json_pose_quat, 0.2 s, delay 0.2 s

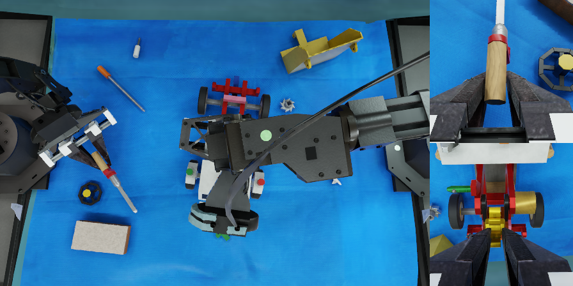R -15 -14 178, 27 -2 -96, 13 99 1, 9. L -40 249 43, -67 -50 -55, -62 78 4, 13. Camera -136 20 657, 23 -1 -97, 1 -100 1
{"right": {"position": [-0.015, -0.014, 0.178], "rotation": [0.135, 0.065, 0.989, -0.003], "gripper": 0.009}, "left": {"position": [-0.040, 0.249, 0.043], "rotation": [0.452, 0.297, -0.830, 0.138], "gripper": 0.013}}

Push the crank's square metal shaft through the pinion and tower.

{"right": {"rotation": [0.135, 0.064, 0.989, -0.003], "gripper": 0.000}, "left": {"position": [-0.039, 0.247, 0.053], "rotation": [0.450, 0.292, -0.832, 0.145], "gripper": 0.000}}
